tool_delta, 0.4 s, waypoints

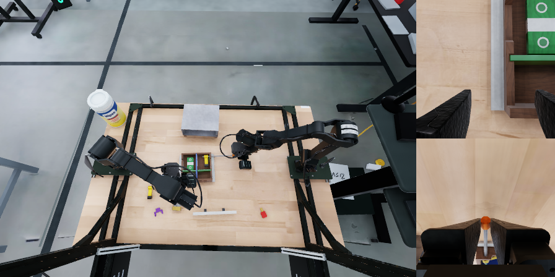R 140 890 296, -49 87 -1, 4 1 -100, 12. L -145 826 167, -1 90 44, 100 -1 4, 41. Camera 920, 0 92 40, 100 0 0

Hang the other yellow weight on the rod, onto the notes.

R500500500500500500488 L400369503501505499501
